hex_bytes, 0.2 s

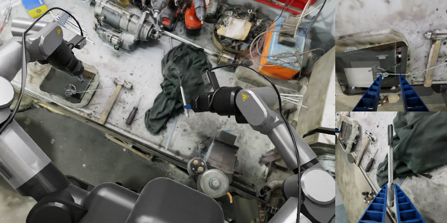R 74 877 269, -64 75 17, 76 60 25, 13. L -353 890 397, 3 100 0, 92 -3 -39, 34. Camera 996, 0 96 27, 100 0 0

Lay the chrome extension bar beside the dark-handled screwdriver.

9153ED86AC02925B97FFF800800800800800800A9B
